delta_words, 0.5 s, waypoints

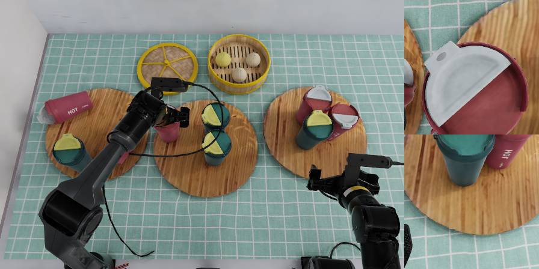R 322 747 217, 11 74 66, 99 -5 -11, 99. L -118 796 394, 3 93 37, 100 -1 -6, 99. Camera 969, -1 92 39, 100 1 0

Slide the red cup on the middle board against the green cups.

R right 0 tipaway 0 open 1 L right 2 down 41 away 15 tipaway 0 open 1
